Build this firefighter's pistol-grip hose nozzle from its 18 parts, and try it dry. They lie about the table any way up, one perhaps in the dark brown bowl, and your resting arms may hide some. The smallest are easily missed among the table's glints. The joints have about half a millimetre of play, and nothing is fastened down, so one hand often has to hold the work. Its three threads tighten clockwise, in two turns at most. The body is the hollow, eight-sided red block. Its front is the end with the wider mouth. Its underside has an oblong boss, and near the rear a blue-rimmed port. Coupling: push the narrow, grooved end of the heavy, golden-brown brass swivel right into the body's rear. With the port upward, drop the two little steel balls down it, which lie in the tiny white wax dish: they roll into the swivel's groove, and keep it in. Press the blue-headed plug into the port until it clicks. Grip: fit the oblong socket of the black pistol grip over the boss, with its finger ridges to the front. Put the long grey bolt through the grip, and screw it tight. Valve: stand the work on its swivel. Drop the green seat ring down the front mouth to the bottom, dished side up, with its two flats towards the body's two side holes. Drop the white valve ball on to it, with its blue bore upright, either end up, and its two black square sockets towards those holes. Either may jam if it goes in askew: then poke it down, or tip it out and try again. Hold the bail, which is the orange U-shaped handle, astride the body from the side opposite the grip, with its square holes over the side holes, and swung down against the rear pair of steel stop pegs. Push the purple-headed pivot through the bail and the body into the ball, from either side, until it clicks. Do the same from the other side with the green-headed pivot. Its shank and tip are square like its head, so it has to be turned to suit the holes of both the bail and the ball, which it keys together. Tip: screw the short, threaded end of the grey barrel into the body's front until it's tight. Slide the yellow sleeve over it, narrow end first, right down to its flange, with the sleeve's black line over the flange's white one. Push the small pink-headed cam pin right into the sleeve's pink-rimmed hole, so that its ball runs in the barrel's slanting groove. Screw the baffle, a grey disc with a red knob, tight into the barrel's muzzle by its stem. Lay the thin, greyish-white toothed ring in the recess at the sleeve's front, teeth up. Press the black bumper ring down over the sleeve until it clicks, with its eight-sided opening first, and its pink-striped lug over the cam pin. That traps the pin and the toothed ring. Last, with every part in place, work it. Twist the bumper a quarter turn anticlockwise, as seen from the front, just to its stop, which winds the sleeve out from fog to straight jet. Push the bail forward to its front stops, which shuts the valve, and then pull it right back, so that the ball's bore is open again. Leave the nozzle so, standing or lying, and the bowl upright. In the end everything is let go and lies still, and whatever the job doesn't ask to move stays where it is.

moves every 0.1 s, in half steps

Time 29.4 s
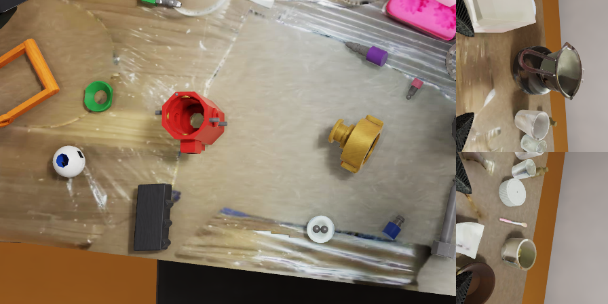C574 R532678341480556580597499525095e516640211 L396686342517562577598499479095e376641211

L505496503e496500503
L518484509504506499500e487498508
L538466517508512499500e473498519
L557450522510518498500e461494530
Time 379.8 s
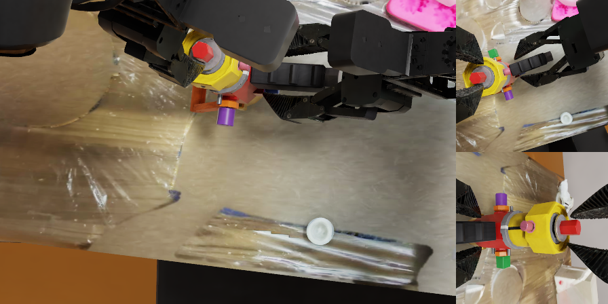C574 R457705295415551511513502599041e550601264 L448676297499600495455495411031e386561297

R544474494 L500450502
R557456498499502496500 L501430504499498494509
R553440500499502494500 L497426505498496488509
R550434509498506490507 L492452503496494480517e419492489
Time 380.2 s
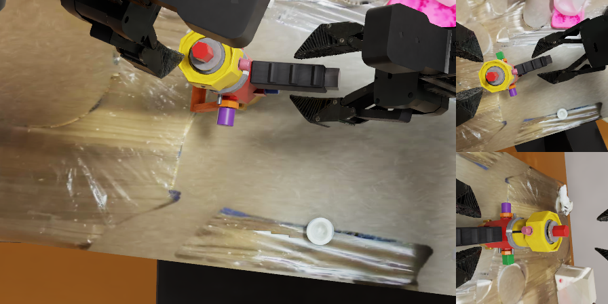C574 R467697293417554510514503599041e558592260 L447664298504600494457497410039e379555296

R553436513497510484507 L492482499493492475513e406514485
R543444510497508484506 L488500492492492477509
R541456515494510481506 L489508494491492475510
R548470516491514473500 L489514494490492469507
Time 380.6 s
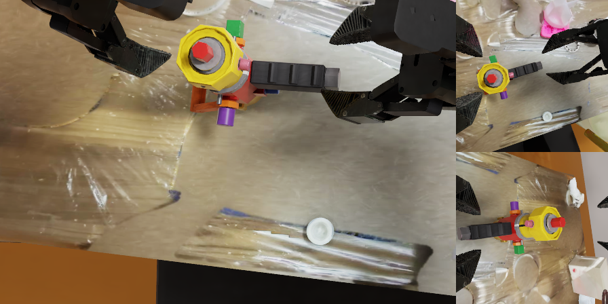C574 R477690293427567512521506598049e566579254 L445663299523597491461500408052e362559292

R548478516493516471505 L483522495490488467510
R542484517495516471500 L484524491488488468507
R539492513492514469505 L486526490488488468509
R535496512490512469500 L486528490488488468507
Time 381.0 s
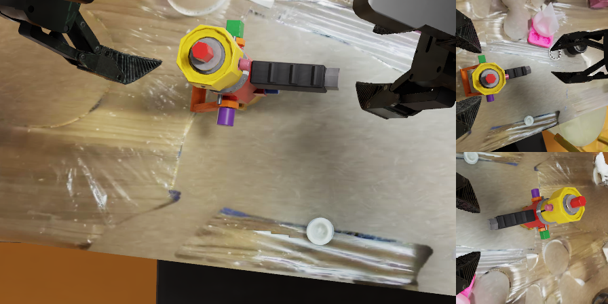C574 R487690294446583514533507594054e568571252 L443666299546588488469503405062e344567283

R533500512491512471505 L487532494488488468509
R531504515493512471500 L487536494488488468507
R533510512492512469500 L487542494488486468508
R532514510490512469500 L484546493486486468505
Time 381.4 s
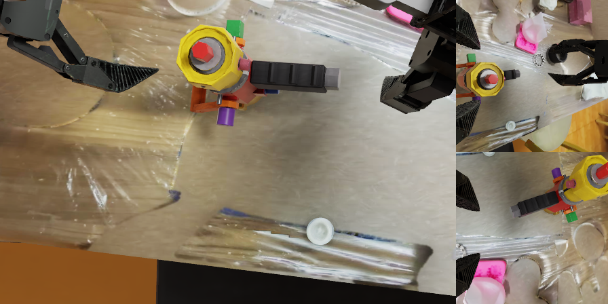C574 R495692296467594511544505590058e564568259 L441672299567573487477503403071e334578274

R535520512490512469500 L487556494488488468500
R539526513492512469500 L487566494488488468500
R536534510491510473500 L492578491489490476500
R534538506492508477500 L500584490491492483500
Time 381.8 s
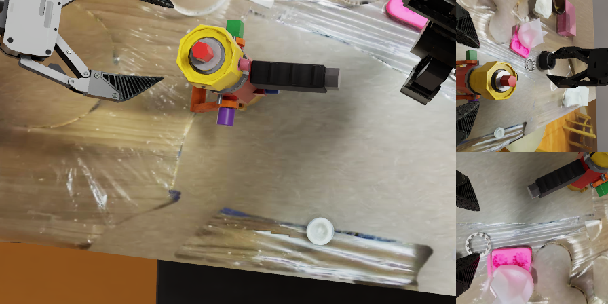C574 R503697297488599507552501585058e557568269 L440684299581557488485501401072e334589270

R532536506494508479500 L510572488494496487500
R519524503495504487500 L507546493497496492500
R513526504497502492500 L506520497
R515530503497504494500 L506500499
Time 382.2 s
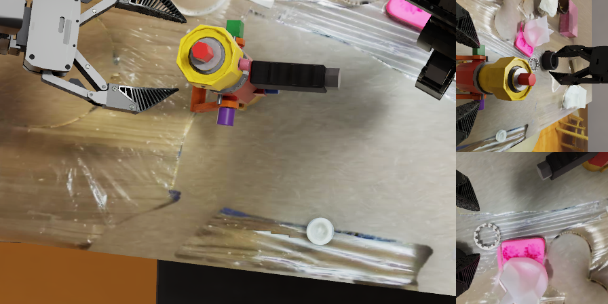C574 R508703299497600505555498584058e552571274 L440692298583554489487499401072e338596270

R514530499497504494500 L506496499
R512526498 L506496499
R510522498497502496500 L506498499
R510518498 L506498499
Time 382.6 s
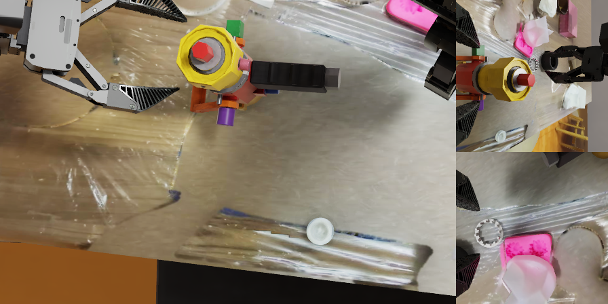C574 R511707299500600503556497583058e550573275 L440692298584554489487499401072e338596270

R506516499497502496500 L504498499
R506516499 L504498499
R506516499499502496500 L504498499
R506514499 L504498499
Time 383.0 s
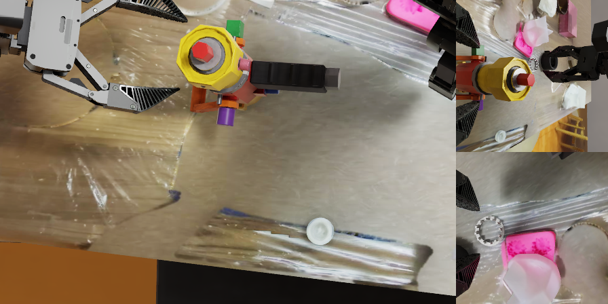C574 R512710299502600503557497582058e549575276 L440692298584554489487499401072e338597270

R504510497 L504498499
R502504498 L504498499
hold
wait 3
R500518500496488499500 L513510495502500498500
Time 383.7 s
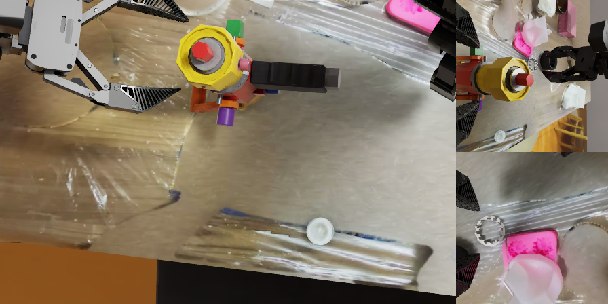C574 R512711299502600502556497583058e548576276 L441692299584553489487500401072e338597270

R500530500494476499500 L525518491503498495500
R500526500498482498500 L518518488
R500522498498490498500 L513514492
R500522500498492500500 L514512497
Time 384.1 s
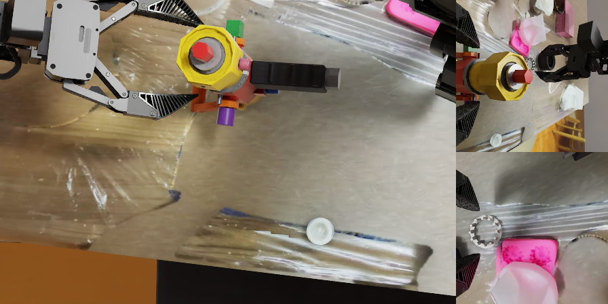C574 R512716299502600500546499589058e544578279 L445694297585551490488501401072e340600271

R500522500498492500500 L514512497
R502514498 L506510499
R500512498 L504508499
R500514500 L506508501
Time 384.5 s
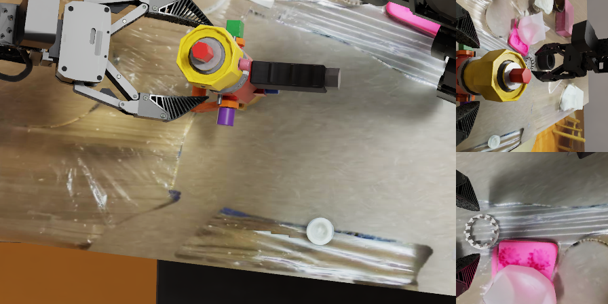C574 R512719299502600499544499590058e543580279 L447696296585551490488501401072e342601271

R500516500 L510510500
R500516498 L510510500
R500514498 L506508499
R500508500500500500460 L500506500500498500460
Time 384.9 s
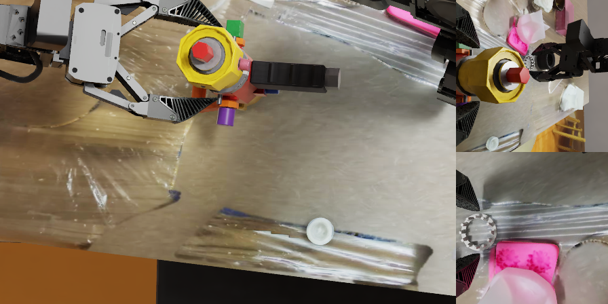C574 R513721299503600499544500590054e542582279 L449697296585551490488501401069e343602272

R500502500500500500460 L498504502500498500460
R500500500500500500460 L498504500500500500460
R500500500500500500460 L496504503500500500460
R500500500500500500460 L496502503500500500460
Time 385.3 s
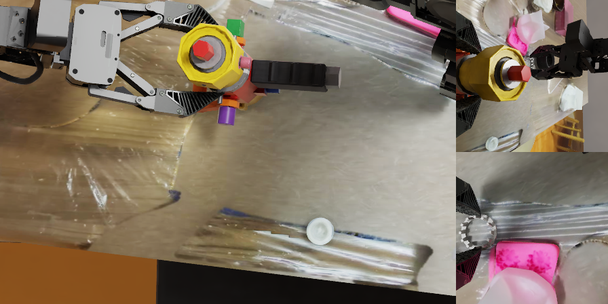C574 R513721299503600499544500590045e542582279 L450697296586551490488501401057e344603272

R500500500500500500460 L496502503500500502460
L496504503
L496504503
L496502503
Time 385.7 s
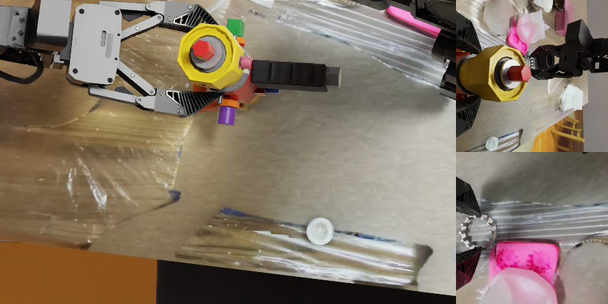C574 R513721299503600499544500590045e542581279 L450697296586551490488501401057e344603272

L496502503
L496504503
L496504503
L496502503
L496502503
L496504503
L496504503
L496502503
L496502503
L496504503
L496504503
L496502503
L496502503
L496504503
L496504503
L496502503
L496502503
L496504503
L496504503
L496502503
L496502503
L496504503
R498472500 L496504503
R498444500 L496502503
R487412506 L496502503
R476394511502504500490 L496504503
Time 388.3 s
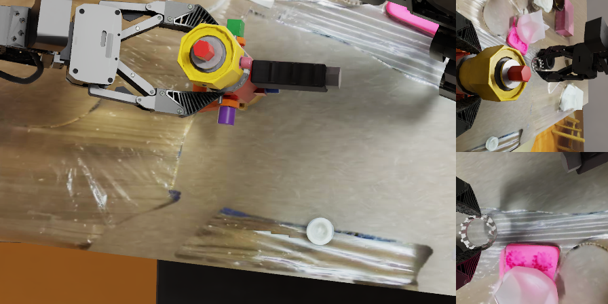C574 R512710297503600498545501589045e545574279 L450697296586551490488501401057e344603272

R452390513504506501490 L496504503
R438396516504506501490 L496502503
R425406510502508502490 L496502503
R417412511502508502490 L496504503
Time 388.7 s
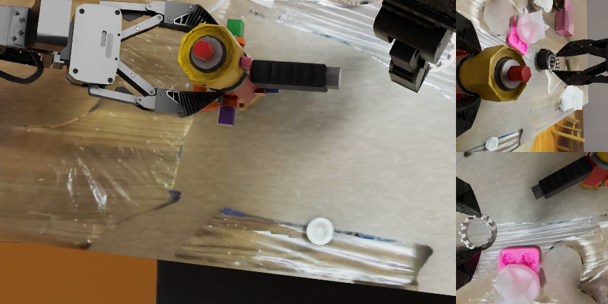C574 R500691297503600498551500586045e544564280 L450697296586551490488501401057e344603272

R408422507503510504490 L496504503
R405428505504512501490 L496502503
R415444504502510502490 L496502503
R424456506502508502490 L496504503
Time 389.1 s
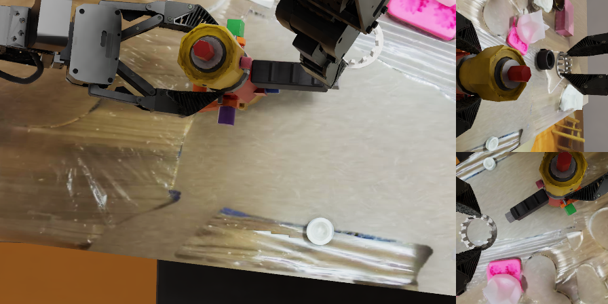C574 R483678297502600499558500581045e536559284 L450697296586551490488501401057e344603272

R432462506502510500490 L496504503
R454474506 L496502503
R452478507502504502490 L496502503
R442476503502508502490 L496504503
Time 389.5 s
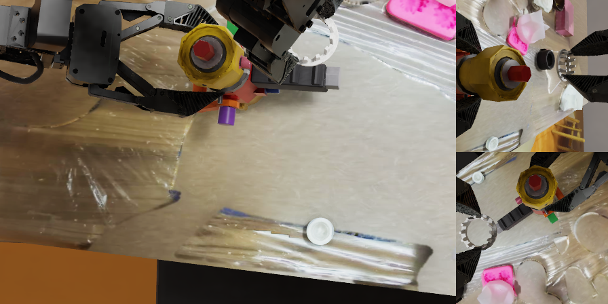C574 R472673297502600499563500578045e530556287 L450697296586551490488501401057e344603272

R427472501502508502490 L496504503
R454482502 L496502503
R452488503500504500490 L496502503
R439490501500506500490 L496504503
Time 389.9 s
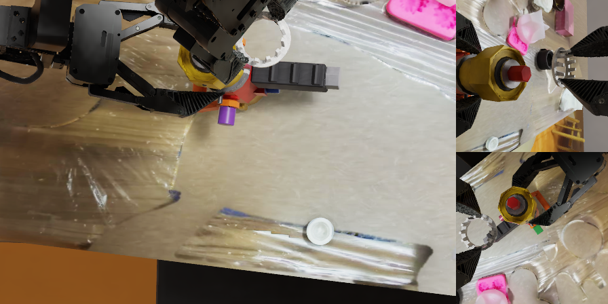C574 R462670297502600499567500574045e522555290 L450697296586551490488501401057e344603272

R431488503502504500490 L496504503
R449492499502504500490 L496502503
R464506501e481524508 L496502503
R473516499e489536506 L496504503
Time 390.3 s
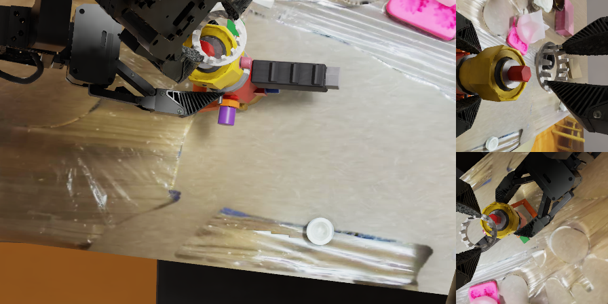C574 R453670297502600500569498573044e515557291 L450697296586551490488501401057e344603272

R475522495 L496504503
R479518496498502502490 L496502503
R482514499 L496502503
R486512499 L496504503
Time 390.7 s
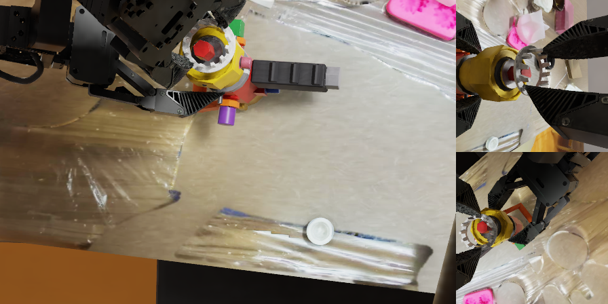C574 R449673297502600499569499572044e513561292 L450697296586551490488501401057e344603272

R486510499e496530503 L496504503
R486510499e500534502 L496502503
R485512497 L496502503
R491508498 L496504503
